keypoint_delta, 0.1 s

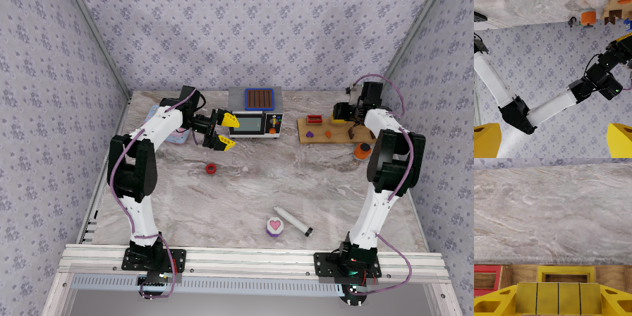R 398 802 708, -8 71 70, 100 10 1, 45. L -28 699 526, 95 28 -16, 17 -3 98, 69. Camera 906, -2 85 53, 100 2 0

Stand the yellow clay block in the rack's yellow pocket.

R503504507515503499491500496 L500500500501500504499500495
